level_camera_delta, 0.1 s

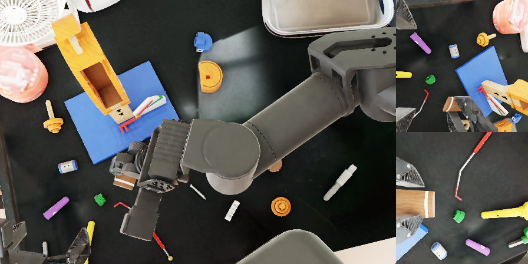R -138 874 78, -37 93 -4, -90 -34 28, 42. L -248 810 -20, 16 82 55, 99 -13 -9, 108. Camera 928, 0 98 18, 100 0 0

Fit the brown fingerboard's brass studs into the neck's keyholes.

R503498501495513512458 L500500500500500500500
